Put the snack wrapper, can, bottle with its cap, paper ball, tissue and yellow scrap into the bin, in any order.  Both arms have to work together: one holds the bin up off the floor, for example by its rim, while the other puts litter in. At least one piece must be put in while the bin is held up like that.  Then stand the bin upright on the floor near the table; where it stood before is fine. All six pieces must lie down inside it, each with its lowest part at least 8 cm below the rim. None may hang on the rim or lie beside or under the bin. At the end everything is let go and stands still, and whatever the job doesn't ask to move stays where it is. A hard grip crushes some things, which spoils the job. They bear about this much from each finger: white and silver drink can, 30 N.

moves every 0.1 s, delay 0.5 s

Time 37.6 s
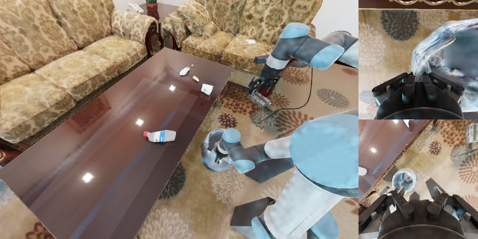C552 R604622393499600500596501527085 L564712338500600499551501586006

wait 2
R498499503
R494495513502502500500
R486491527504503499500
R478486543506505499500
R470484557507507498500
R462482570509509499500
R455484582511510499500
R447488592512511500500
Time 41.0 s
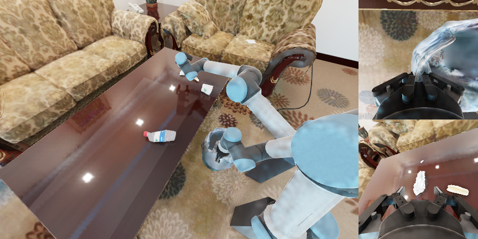C552 R513674530512570570583531454085 L564711339500600500551500586006

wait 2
R499506502500499500493
R499511504500499500493
R498516506500498500494
R499515507
R499516508
R499513507500499500500
R500512509
R501511510
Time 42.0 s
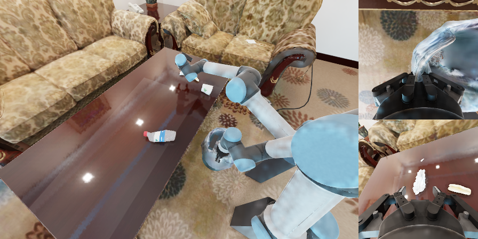C552 R512677531512570570584531455078 L564711339500600500551500586006

R502513512
R502514512
R502514512
R502514512
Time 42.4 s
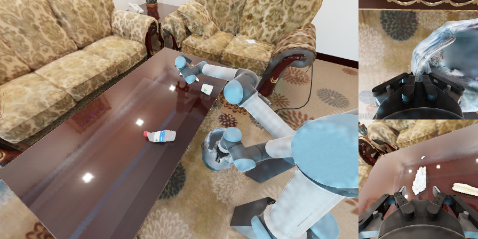C552 R511682532511570571585531457078 L564711339500600500551500586006

R503509508500500500460
R503504505500500500460
R502500502499500500460
R502498502500500500460
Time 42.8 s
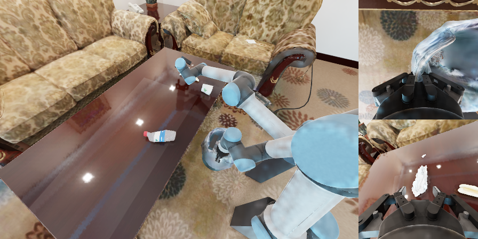C552 R511686536510570571585531457078 L564711339500600500551500586006

R502499502500500500460
R502500502500500500467
R501499501499500500481
R502502501
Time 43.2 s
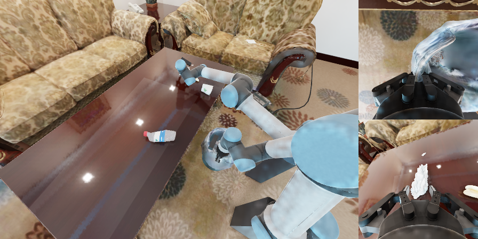C552 R511690538510570571585531457052 L564711339500600500551500586006

R502502501
R502501501
R502501501
R502501501
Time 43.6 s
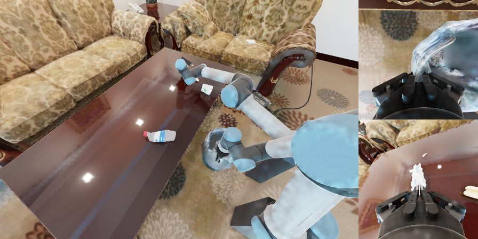C552 R511689538510570571585532457003 L564711339500600500551500586006

R502501501
R502501501
hold
R502488499
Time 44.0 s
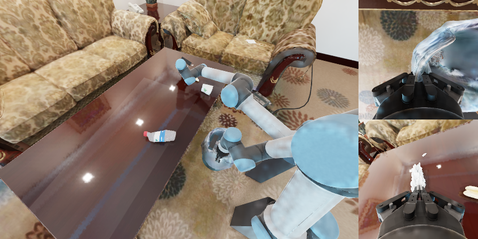C552 R511689538510570571585531457001 L564711339500600500551500586006

R502476496
R503465479494498496499
R504461464490495494499
R507458451487493493499
R510457449488494494499
R514458449489495495499
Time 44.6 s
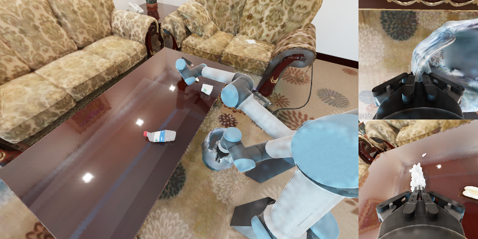C552 R511687538510570571585531457001 L564711339500600500551500586006

R515458449490495495499
R510471467495496498499
R503483484498498499499
R498494499
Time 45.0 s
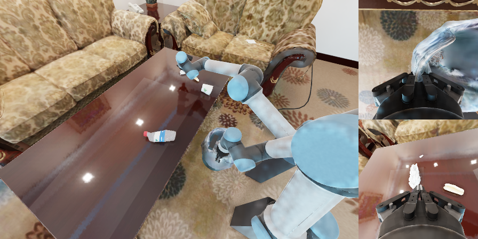C552 R514676525512577562589520459001 L564711339500600500551500586006

R498494499
R498496499
R499498499
R499498499
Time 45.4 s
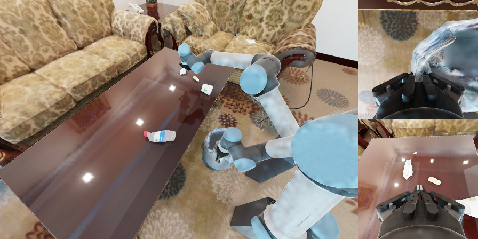C552 R519665511513583555592511462001 L564711339500600500551500586006

R499498500
R499498500
R500498500
hold
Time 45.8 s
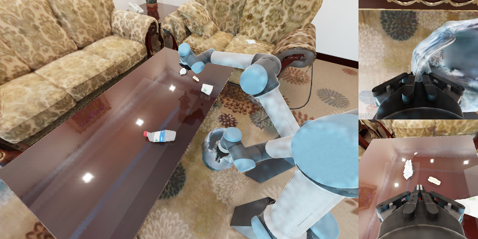C552 R518664510513583555592511462001 L564711339500600500551500586006

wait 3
R499501506501498500540
R498504511502496500540
R498506516503495499540
R499508514502496499540
R500509515502496499540
